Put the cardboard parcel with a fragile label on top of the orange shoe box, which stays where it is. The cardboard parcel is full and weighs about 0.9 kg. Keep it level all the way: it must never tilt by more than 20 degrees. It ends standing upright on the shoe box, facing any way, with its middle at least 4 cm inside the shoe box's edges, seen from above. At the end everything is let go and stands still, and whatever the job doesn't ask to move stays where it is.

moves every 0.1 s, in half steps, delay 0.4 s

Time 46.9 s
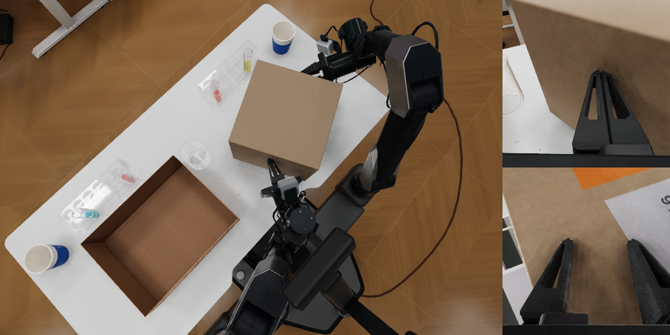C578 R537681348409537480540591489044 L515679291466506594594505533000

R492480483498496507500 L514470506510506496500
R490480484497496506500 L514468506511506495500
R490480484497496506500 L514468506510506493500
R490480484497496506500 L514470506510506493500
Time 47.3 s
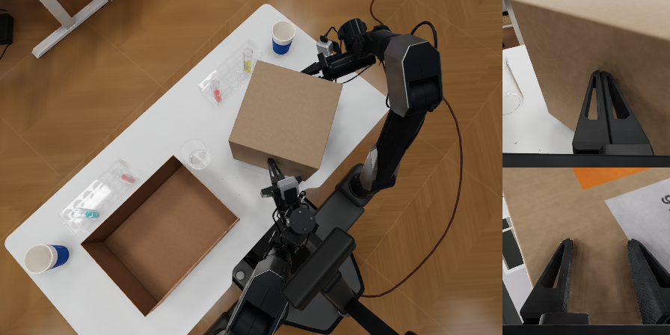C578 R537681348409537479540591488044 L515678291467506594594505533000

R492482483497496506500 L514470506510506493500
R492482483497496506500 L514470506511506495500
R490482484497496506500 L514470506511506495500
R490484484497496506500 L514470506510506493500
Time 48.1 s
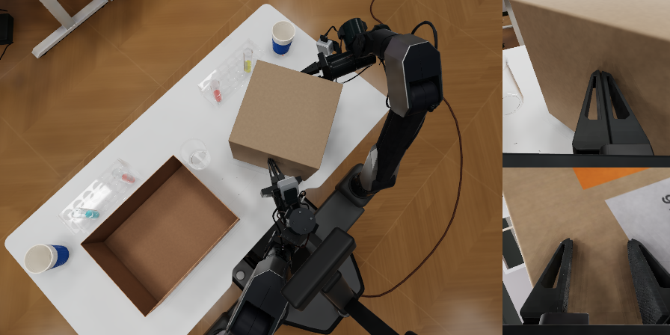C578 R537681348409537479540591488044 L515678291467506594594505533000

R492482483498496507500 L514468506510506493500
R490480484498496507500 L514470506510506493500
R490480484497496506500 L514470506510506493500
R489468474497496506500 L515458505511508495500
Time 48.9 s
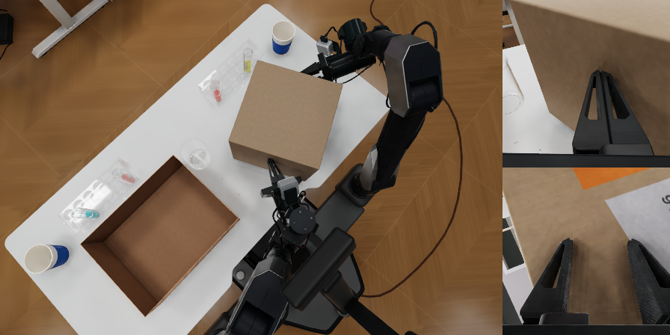C578 R537681348409537479540591488044 L515678290467506594594505533000

R484430432497496508500 L500426477517536495500
R483430428497494511500 L493428476517536495500
R480430425496494510500 L489430474517534495500
R477430425496492510500 L486432474516530496500
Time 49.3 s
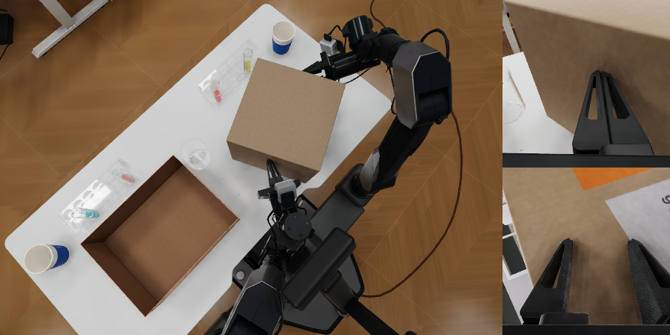C578 R537675345409538484540591486044 L514672288475505597597505525000

R475430425498490513500 L485434473516528496500
R470432426498488513500 L482438473516526496500
R466432424498486513500 L481440471517524497500
R463432424498484513500 L478440471517520497500
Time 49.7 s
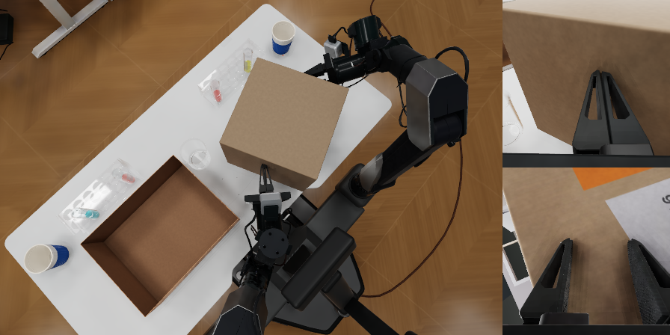C578 R535666338408538487540590483044 L510663283494500600600502506000

R462432423498484513500 L476444473516518496500
R458434424498482513500 L474448473513514496500
R456436423500478514500 L472450471513512496500
R452438424500476514500 L471454470511510497500
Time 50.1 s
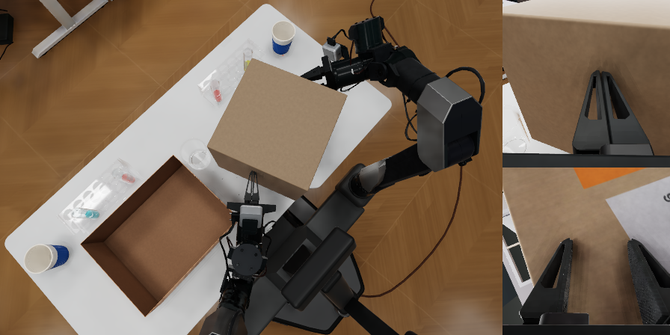C578 R530658330408537488539590480044 L503654276509494599600501491000

R449436424501476516500 L468458470511510500500
R446438424501474516500 L467464468508506500500
R445440423503474514500 L464468468507504499500
R442444423503474514500 L464472468506502500500
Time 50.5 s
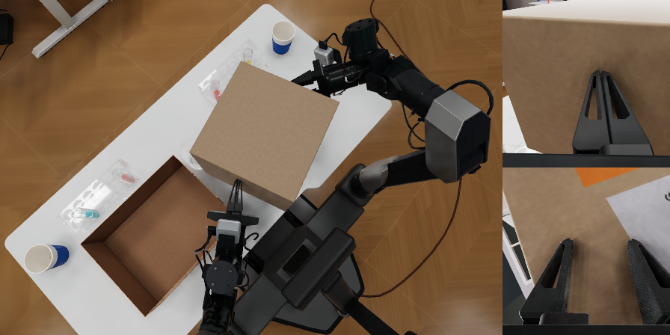C578 R523652323408536485539589477044 L494647270514489598599500486000

R439446422501472516500 L461472468
R438450421500472514500 L461476465504500501500
R436452420500472514500 L461478465504498501500
R436454420500472514500 L461480465503498500500
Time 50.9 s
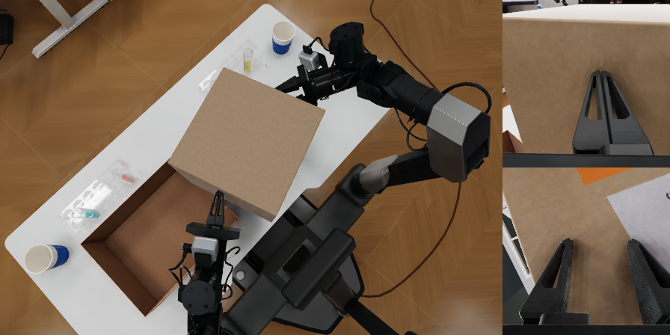C578 R515648317408535481539589478044 L486643264514486598599500486000

R436456420501470516500 L461482465503500500500
R437456417501470516500 L461484462501498501500
R437458417500472517500 L461488462501496501500
R438460415500472517500 L461488462503498503500
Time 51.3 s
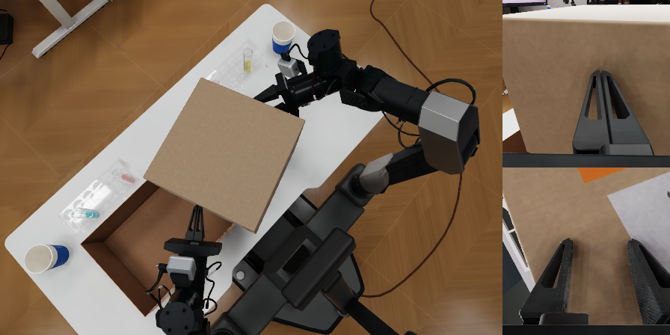C578 R503646310409535476540589478044 L475640257510486599600499490000

R438462415501472516500 L461490462501498504500
R439464414500472514500 L461494462500496503500
R441464413498472516500 L461494462500496503500
R441466413498474516500 L461494462500498503500
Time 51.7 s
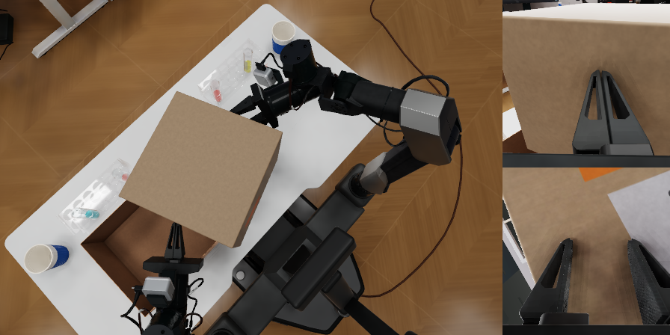C578 R491645303411534469541589480044 L465640249504488599600499495000

R441468410500474517500 L461496462500498503500
R444470410500474517500 L463500461500496503500
R445472408497474517500 L464502463499496504500
R447476407497474517500 L465506464500498506500
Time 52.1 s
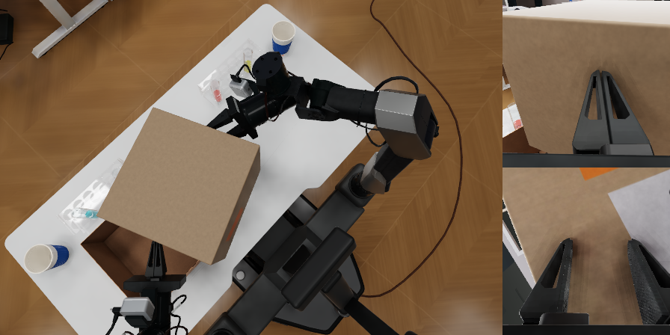C578 R480646296413533463542589482044 L455641241499491600600498501000

R448478408498474516500 L465510464500498506500
R462486417498476516500 L475522474
R473494426498478516500 L485530484501500504500
R490506438498482516500 L499532499501504504500
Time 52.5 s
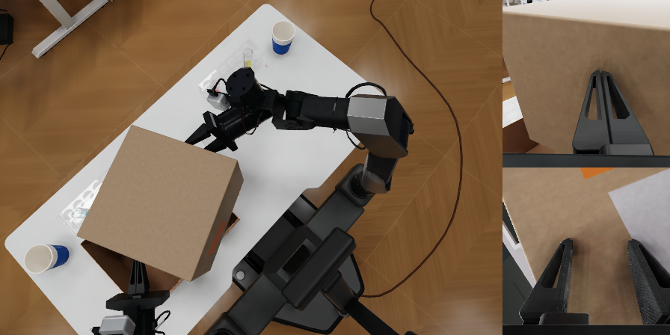C578 R468650288415532458542589483044 L446645232493494600600497507000

R498512443498484516500 L510530504501506504500
R504502446498484513500 L515516507503508506500
R505498462497484506500 L513508507501510504500
R505498473497484503500 L511504506500512503500
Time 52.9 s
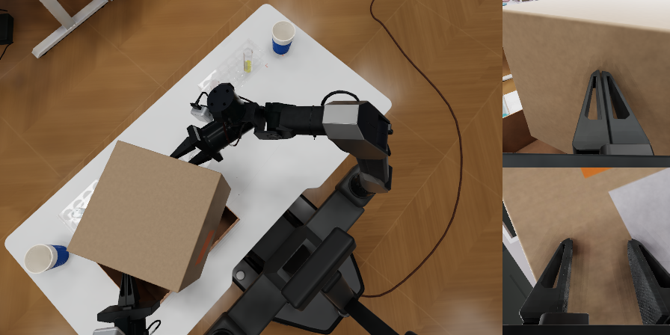C578 R461656283417531454542590485044 L439651227488495599599497512000

R503498480497484503500 L508504503499510501500
R500500486497488503500 L506504503499508499500
R503500492499490501500 L506504500499506499500
R503498497499492501500 L504504499
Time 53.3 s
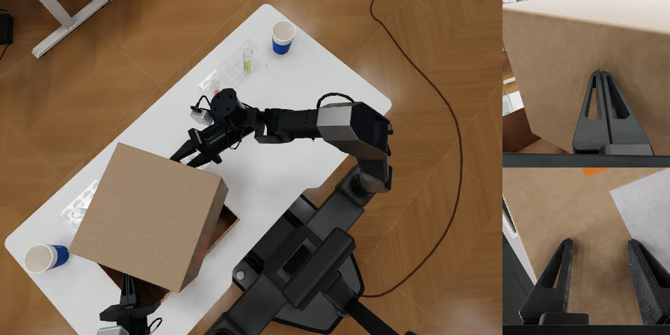C578 R460657283416527454537592486044 L439653226488493599599500512000

R501498501 L501504496
R501500507 L500502494
R503500511 L496502493
R501500510 L496500496
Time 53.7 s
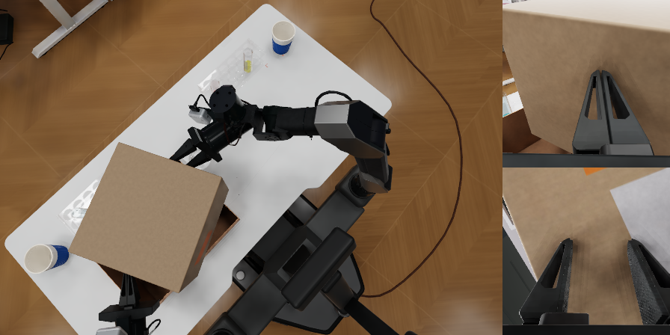C578 R460657283418526450537592487044 L439654226490493599600500510000

R498498507
R498498507
R498498507
R498498507
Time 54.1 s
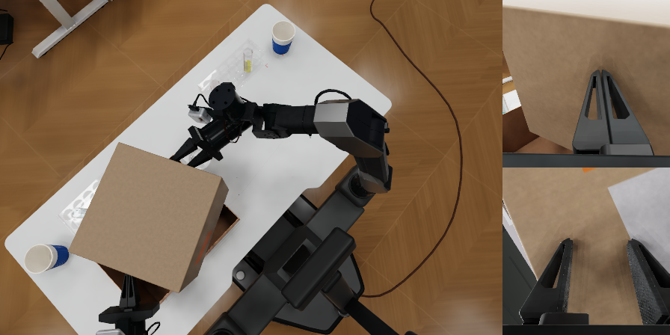C578 R461657283419525447537592487044 L439654225492494600600500508000

R497498508
R498498507
R499498504
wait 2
R508482517500504503500 L492482486503494503500
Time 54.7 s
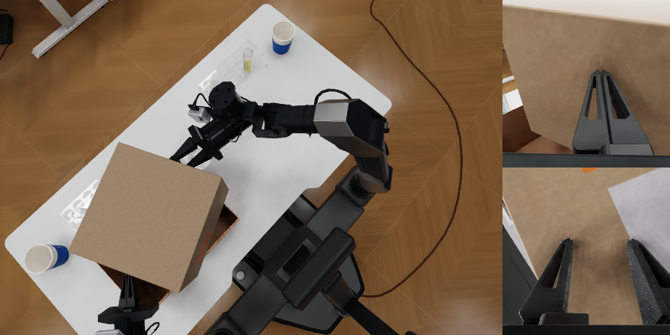C578 R461657283419525447537592487044 L439654225492494600600500508000

R514464531500506506500 L482464470506488506500
R526438550498510510540 L475438451508480511540
R536418560500510514540 L474426439507474513540
R539420557500510514537 L484428440505474514540
R536430549500510511519 L491436447505478514540
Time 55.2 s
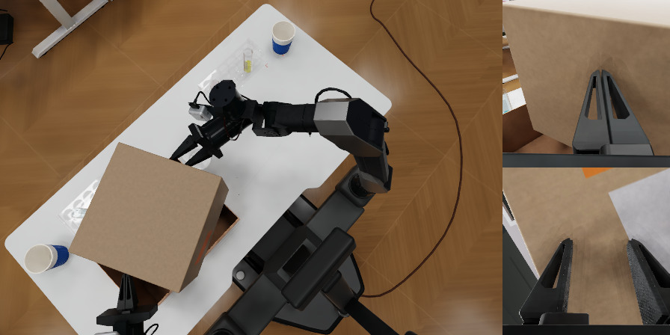C578 R462656287418525449536592486044 L437651222489492599599500511000

R524462524499506504507 L496464470503488509540
R511484509 L497486489501494504536
R501496499 L501496499501498501520
L500498500500500500508
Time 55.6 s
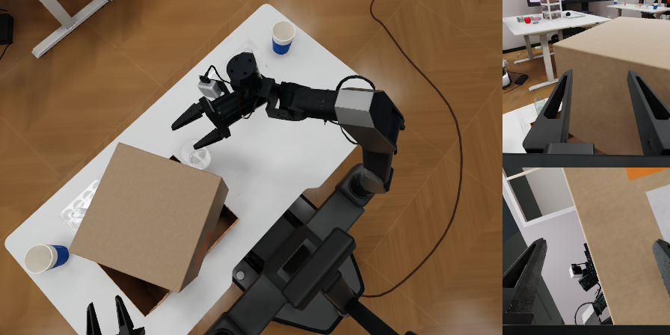C578 R467643296414518453528595485090 L433640212476487596597506525050

hold
hold
hold
hold
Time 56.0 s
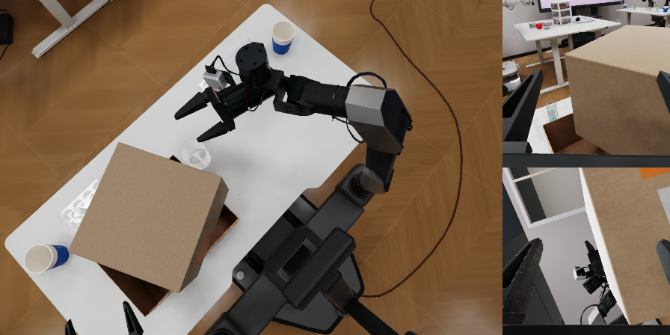C578 R469639298412516455526595485094 L433637210473486595595508529093

hold
hold
hold
hold
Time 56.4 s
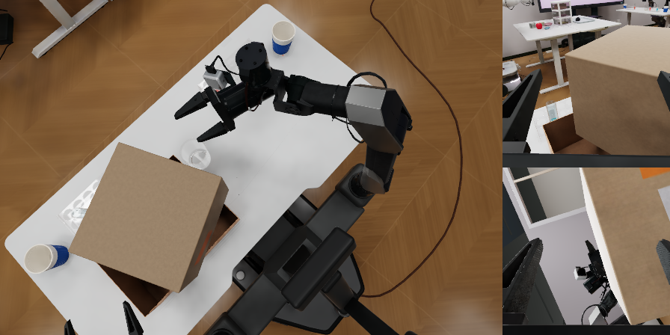C578 R469639298412516455526595484094 L433637210473486595595508529094

hold
hold
hold
hold
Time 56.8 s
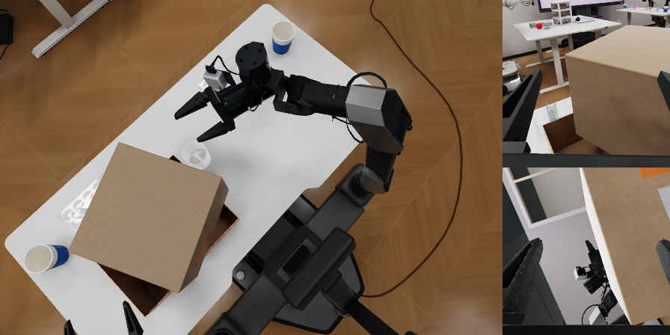C578 R469639298412516455526595484094 L433637210473486595595508529094

hold
hold
hold
hold
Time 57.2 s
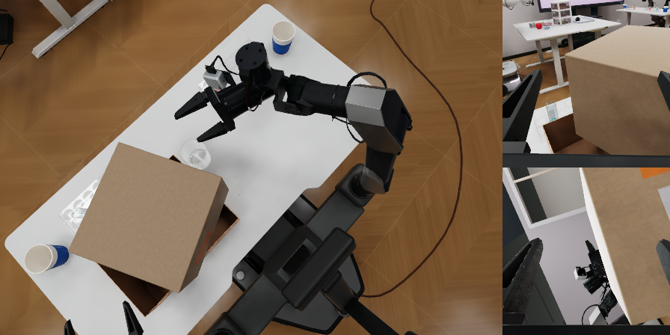C578 R469639298412516455526595484094 L433637210473486595595508529094

done
